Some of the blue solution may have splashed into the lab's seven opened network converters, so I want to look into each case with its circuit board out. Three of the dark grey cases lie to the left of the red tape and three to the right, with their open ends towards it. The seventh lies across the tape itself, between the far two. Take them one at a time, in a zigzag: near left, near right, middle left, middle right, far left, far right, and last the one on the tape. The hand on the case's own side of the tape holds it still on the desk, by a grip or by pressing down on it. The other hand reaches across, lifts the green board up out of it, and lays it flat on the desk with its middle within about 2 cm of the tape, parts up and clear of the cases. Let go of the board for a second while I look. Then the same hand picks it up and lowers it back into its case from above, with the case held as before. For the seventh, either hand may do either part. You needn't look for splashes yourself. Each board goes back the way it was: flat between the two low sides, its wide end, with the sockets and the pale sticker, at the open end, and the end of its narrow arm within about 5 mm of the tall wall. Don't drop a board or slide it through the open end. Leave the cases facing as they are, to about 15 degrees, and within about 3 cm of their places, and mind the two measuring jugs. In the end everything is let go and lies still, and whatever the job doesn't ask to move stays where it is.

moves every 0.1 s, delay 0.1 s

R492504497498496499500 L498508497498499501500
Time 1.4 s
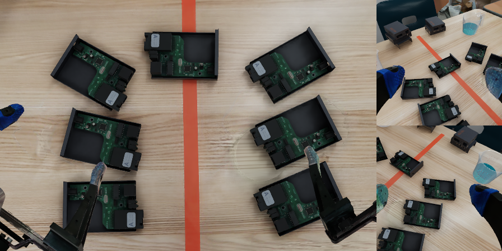C582 R541630274456540581584486552092e568593181 L472621271554524580583502444092e435593178

R484508495497491498500 L496517494496497502500
R474513491496487496500 L495523492493496503500
R469515490496486496500 L496524490491496502500
R475512491496489498500e511499511 L497518492493497502500
R476511492496489498500e512500514 L497518492494496502495
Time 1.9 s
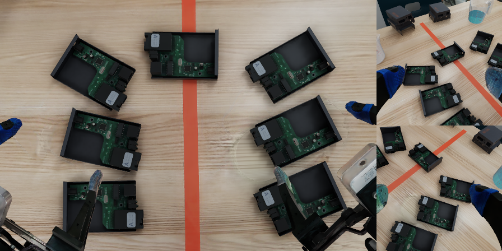C582 R531635270446546570574486566092e570594183 L469628268549533581585501448092e436592176

R473515491496487496500 L497520492493496503495
R476512493497489497500 L499518492493497502500
R475512492496489497495 L498517493494497502482
R471514491495488497495 L497520492493496502482
R474511492496490498500e505506517 L498518492493497502490
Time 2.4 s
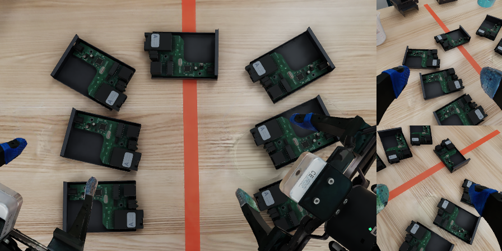C582 R519641266436554555558486580090e573596190 L467636266542542580589500454076e438592175

R475512492497489498495e505506519 L498518492494497502482
R472515490496487496500 L497520492493496502482
R476512492496490497500 L498518493494497502489
R474511492496489498500 L498516493494497502481
R471514491496487497500e496510525 L497519492493496503483
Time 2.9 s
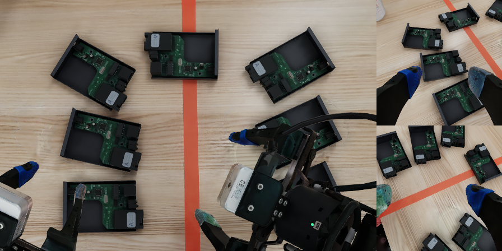C582 R506647261430560539541489591084e571601198 L465645262535552578591499459050e440593174

R474511492497489498500e500507525 L498516493494497502490
R476512492497489497493 L498516493494497501481
R475517492496488496493 L497519493494496502482
R475512492496490498495 L498516493495497502490
R476515492496489497495e491506527 L498516493494497502486
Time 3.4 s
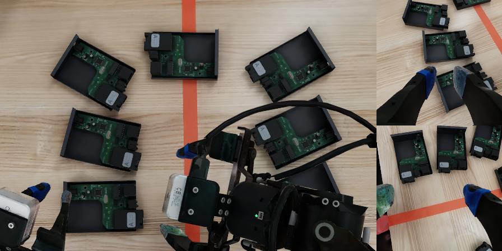C582 R493653257427565520521493598078e567606208 L462653259528562574594499466020e442594174

R475518492496487496500e490505533 L496517493493496503487
R479516494497489497500 L498515493494497502493
R483515495497493498500 L499512494497498501496
R487516494497494498500 L498511495498499501500
R487514495498495499500e494500519 L499511495498499500500
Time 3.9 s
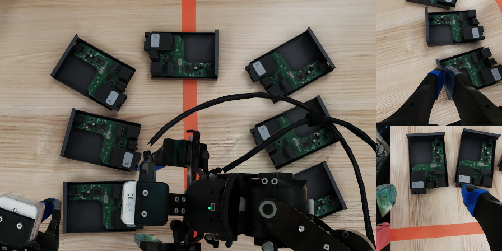C582 R484661253429570504505498600074e562609218 L460660255521569569596500471000e444595174

R490511497499496499500e497498520 L499508497499499500500
R493510499499497499500 L500506497499499500500
R495507499 L501504498
R496505499 L502505499
R498506500e501497511 L503507500
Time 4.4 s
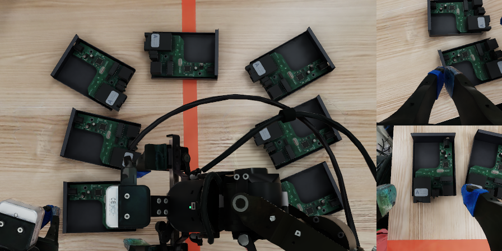C582 R480666251429571499499500600074e559609224 L459664253519571568596500472000e444596174

R499508501e501497512 L503508501
R501508502 L503508501
R502508501 L503507501
R500504501 L503504500
R498501501 L503501501
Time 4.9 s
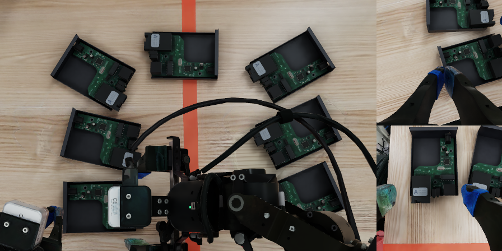C582 R480669251429571499499501600074e559609227 L459667253519571568596500472000e445597175

R498499501 L502500501
R498499501 L502500501
L502500501
L502500501
L502500500
hold
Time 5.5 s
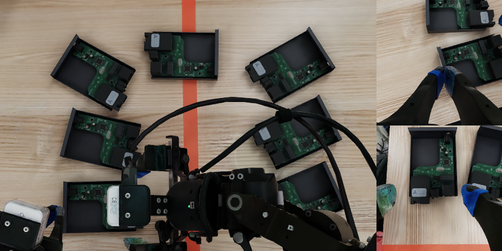C582 R480669252429571499499501600074e558609227 L459667254520571568596500472000e445597175

hold
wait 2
R501504500 L501503497
R502507500 L501505494499500500500
R502509500500499499500 L500507493
R501506500 L499504495
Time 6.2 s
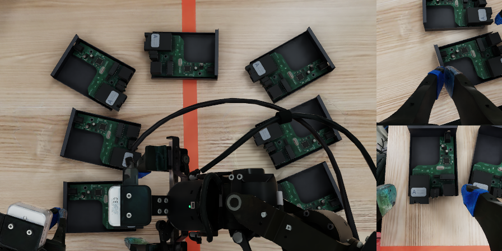C582 R480671252429571499499501600074e558609227 L460668253520571568596500472000e445597175

R501505500 L499505495
R501506500 L500505495
R501508500499499499500 L500507493
R500506500 L500504495
R501503500 L499503497
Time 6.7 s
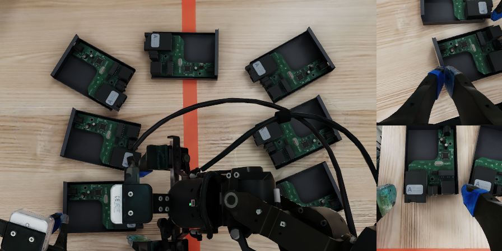C582 R480674252430571499499501600074e556609228 L460670251520570568596500472000e446597175

L499502497
L499502497
L499502498
L499502497
L499502498
L499502498
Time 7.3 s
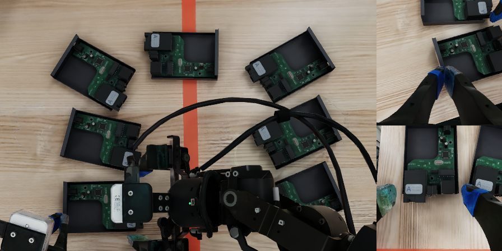C582 R480674252430571498498501600074e556609228 L460670251520570569596500472000e446597175

L500502498
L500502498
L499502498
L499501498
L500501498
L500501498
L500501498
L500501498
hold
R500500500500500500468
R500500500500500500468
R500500500500500500480
R500500500500500500483
R503496500500500500483
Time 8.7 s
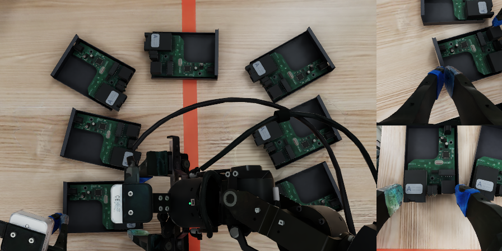C582 R480674252430571498498501600059e556609228 L460670251520570569596500472000e446597175

R507493500500500500483
R509487500
R507481500
R516481503
R527485504
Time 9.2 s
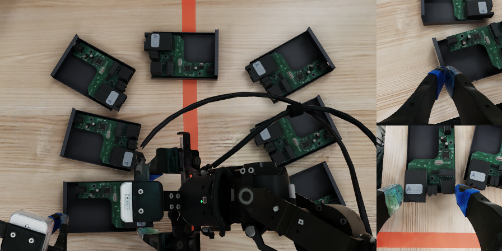C582 R485670253431572498497501600059e561607228 L460670251520570569596500472000e446597175

R527492505
R525495507e519486505
R526496508e518485506
R529500510
R524505507
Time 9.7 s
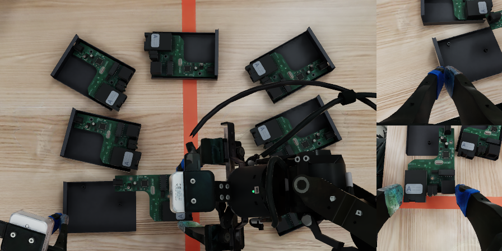C582 R499667255430571497497501600059e571602229 L460670251520570569596500472000e446597175

R519508505
R518509505
R516508504
R513506503
R508504502
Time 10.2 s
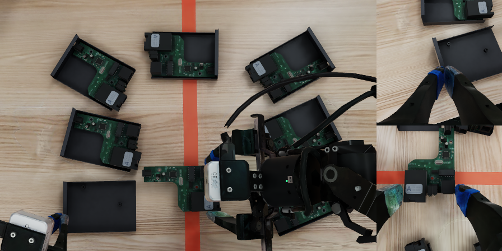C582 R507670258430571498498501600059e573600229 L460670251520570569596500472000e446597175

R504505501
R501506501
R501507501
R499506501
R500507502
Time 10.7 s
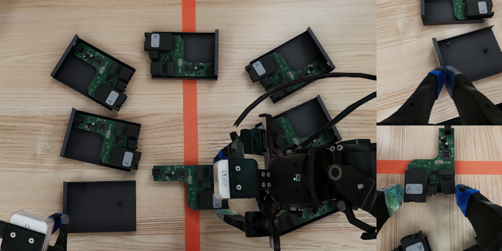C582 R509673258430572497498501600059e572600230 L460670251520570569596500472000e446597175

R500505502
R499502501501500500515
R499501501501500500515
R498500501500500500512
hold
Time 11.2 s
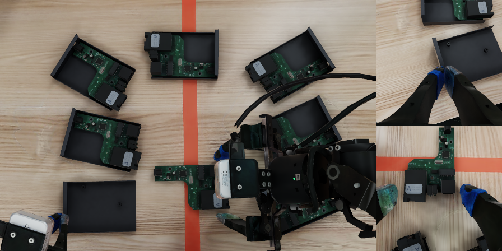C582 R509675259430572497497501600071e571600230 L460670251520570569596500472000e446597175

hold
hold
hold
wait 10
R501500500500500500469
R501500500501500500469
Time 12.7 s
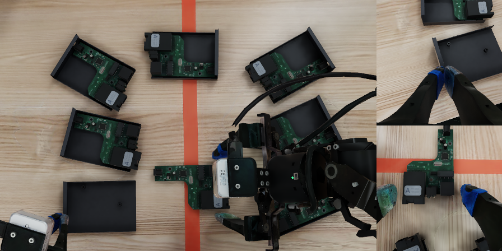C582 R509674259430572497497501600067e571600230 L460670251520570569596500472000e446597175

R501500500501500500481
R500500499500500500483
R499493499500500500483
R498486498500500500483
R488479496501501501490
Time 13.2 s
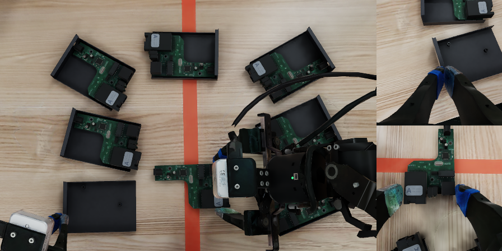C582 R509673259431572498497501600059e572600230 L460670251520570569596500472000e446597175

R478476495502502501490
R468481490
R464487489
R462494489501500502490
R465497490
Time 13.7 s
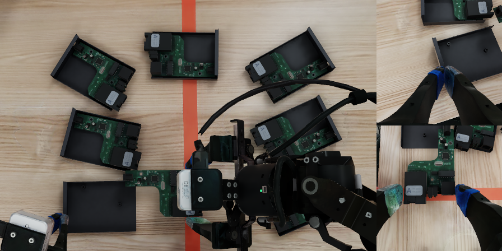C582 R498666256432573501500499600059e571601228 L460670251520570569596500472000e446597175

R478498493
R483502495501500501490
R484505498
R483506496
R488505498500501499490
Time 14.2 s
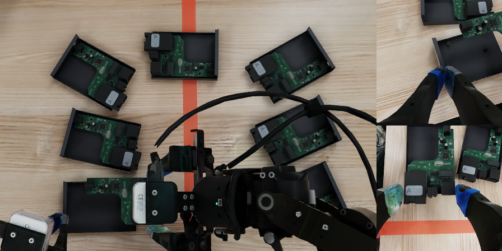C582 R487666253430571502500497600059e565605228 L460670251520570569596500472000e446597175

R492505499
R493505498
R495506499499499501490
R496507500
R496507500499498500490
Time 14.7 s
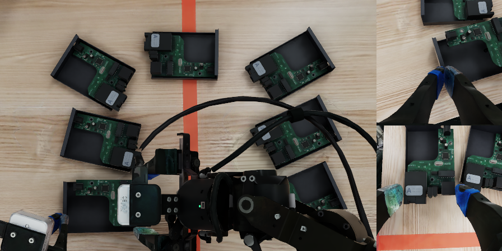C582 R483669253430572502501498600059e561607228 L460670251520570569596500472000e446597175

R496505499
R497502500
hold
hold
hold
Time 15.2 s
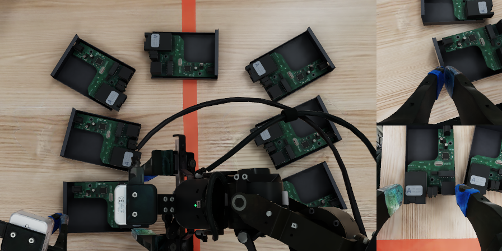C582 R482671253430572501499499600059e559608229 L460670251520570569596500472000e446597175

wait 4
R499502499499500500490
R498504498499501500490
R497505499498501500490
R497506499498500501490
R497507499499499500490
R497507500
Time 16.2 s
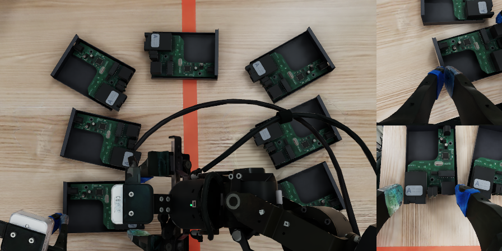C582 R481673252430571499499501600059e558608229 L460670251520570569596500472000e446597175

R497504501
hold
hold
hold
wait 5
R501500499499499500515
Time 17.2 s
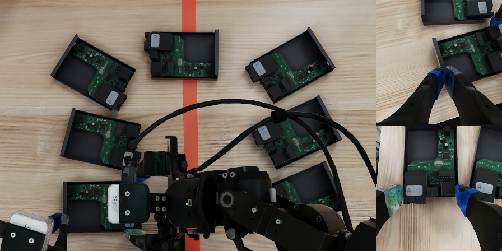C582 R480674252430571499499501600059e556609230 L460670251520570569596500472000e446597175

R501500500499499500515
R500500500500500500512
hold
R503491499 L499494505499501500500
R507484500500502500500 L499487512499502500500
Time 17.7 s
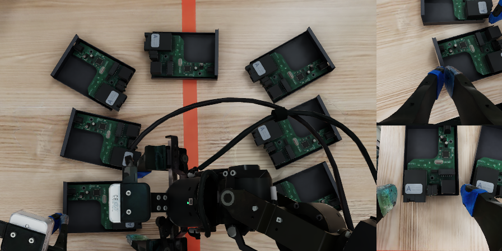C582 R480674252430572498498501600072e557608229 L460670251520570568596500472000e445597175

R518476503500509501500e524495483 L510477513500509501514
R527472506500516501500 L521468515502514501509
R534479506500517501492 L532471516503514500521
R533485507501515502492 L537480514503513499514
R530491506501512501494 L535485513503511498509
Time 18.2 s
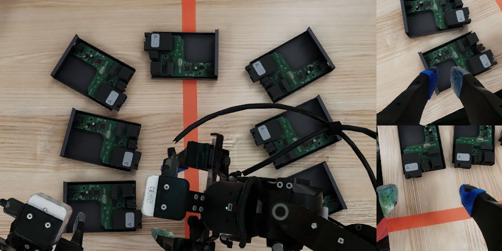C582 R492665254432572511517501598067e569605222 L467664252527576558590501457018e443597176

R531494506501512501483 L534484515504511498517
R533494507501513501484 L536486514504511499516
R533497506500513500491 L535486514504510498509
R532496507500513500484 L536486513503511498516
R534496508501514501484 L536486514503511499515
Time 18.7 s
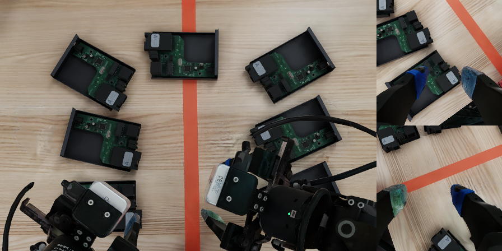C582 R508663258436572526538500592046e578598215 L482662254536578550581500442041e444602181

R534497507501512500490 L535485514504510498509
R533498506500512500483 L535486513504510497517
R534497507500513500484 L535487512503511498516
R534498507501513499491 L534487512503511498509
R535499507501513500487 L534487513503509498506
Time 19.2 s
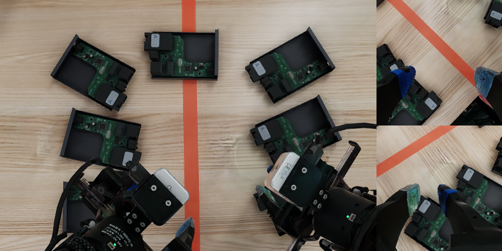C582 R525662261443572540558500582019e584591211 L497660256544580542569500428068e449608187

R535500507501514500488 L535488512503508498505
R536501507500513499494e504491490 L535487512503507498500
R530504505500509499495 L521490510503504498500
R524505504500507500500 L510491509503501497500
R519506502500506500500 L503493507503500498500e493501507
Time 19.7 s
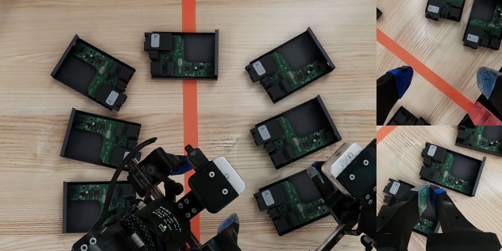C582 R539662265452571552573499569000e587586207 L509658258547580536562499421072e455612193

R516505502500504500500 L503493507503500498500e492501507
R513504502499503500500 L503493507503501498500
R509502502 L503493507503500497500
R504503502 L502495505502500498500
R501506501 L500497503
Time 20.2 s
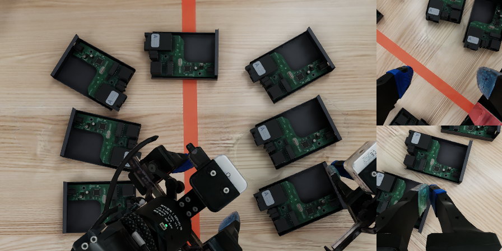C582 R545665265455571553576500565000e587586207 L509657259548580537561500421072e454612195

R500507500 L500497503
R498507501
R498507501
R498504501 Le494500503
Le494500503
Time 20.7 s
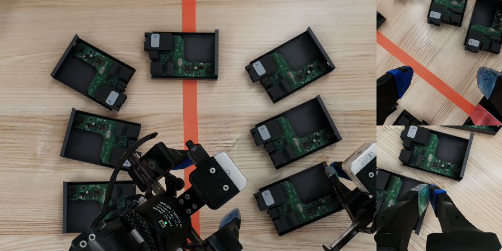C582 R546668265455572554577500564000e586588207 L509656260549579538562500421072e453612195

hold
hold
hold
L506501498500501499500e499501503
L519503495499504497500e500503511
L534508491498508496500e501506521
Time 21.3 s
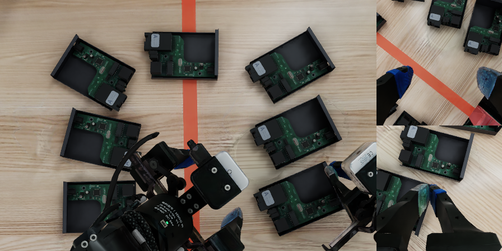C582 R545668265455571554577500564000e585589207 L511656260550578537561499420072e452613198

L541513487498511497500e502507531
L540518484498513500500e503506536
L532522484499514503500e504504538
L520525488501512506500e503501536
L508523493502509507500e502500530
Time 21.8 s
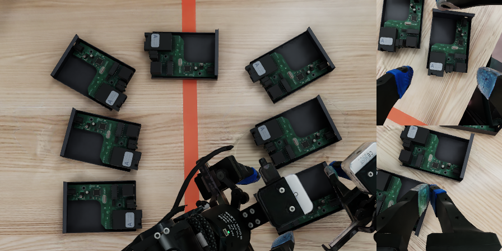C582 R545668265455571554577500564000e585589207 L529663253557578525545495411072e453615211

L502516497502506506500e501499519
L500508500501503503500e501499509
L500503501
hold
hold
